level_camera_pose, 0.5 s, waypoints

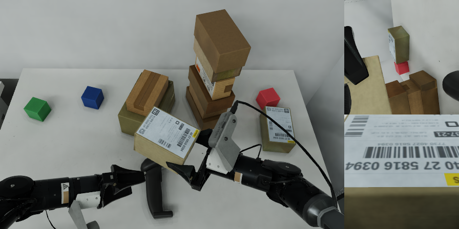R 34 573 282, -86 29 42, 45 4 89, 80. L -74 599 215, 90 36 27, -38 93 3, 92. Camera 779, 2 83 55, 100 -3 0
R509643321414529542545504589080 L482650304590536527462593503092

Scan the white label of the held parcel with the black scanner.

R524659321432538563563486576039 L486666295574556536437578507093
